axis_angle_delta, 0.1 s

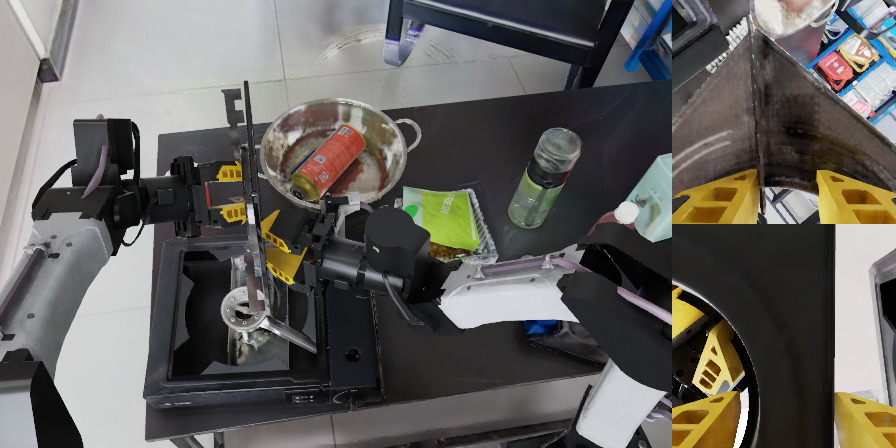R 310 85 204, 48 88 -7, -16 1 -99, 46. L 369 107 244, 26 -88 -40, 77 -6 63, 27. Camera -88 66 826, 55 -10 -83, -18 -98 0

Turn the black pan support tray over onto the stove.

right position: -0.1 -0.2 1.0; rotation: 0.28 -0.96 0.00 1.8; gripper: 0.1
left position: 0.0 1.5 -0.4; rotation: 0.80 0.25 0.54 1.5; gripper: 2.8
